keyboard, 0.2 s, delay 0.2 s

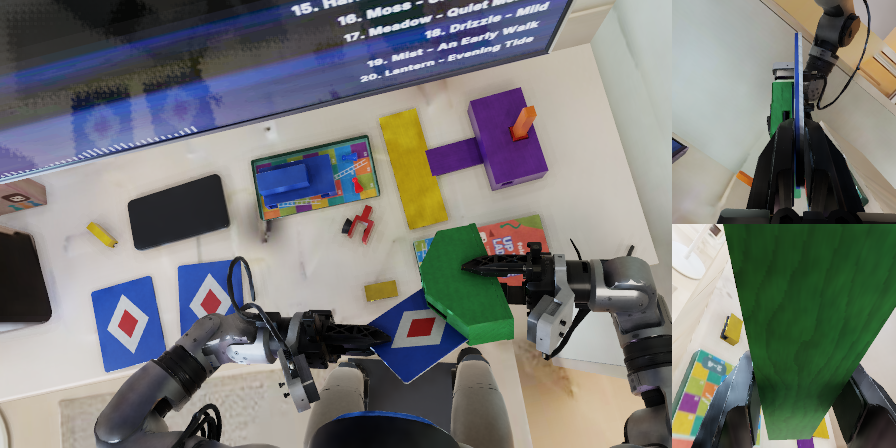R 79 739 68, -99 15 4, -9 -77 63, 35. L -29 709 -5, 99 -16 -4, 11 78 -62, 4. Camera 850, -11 98 18, 99 12 0

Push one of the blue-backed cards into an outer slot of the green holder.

R> a1 s1 x35 L> d4 f1 w3 x4
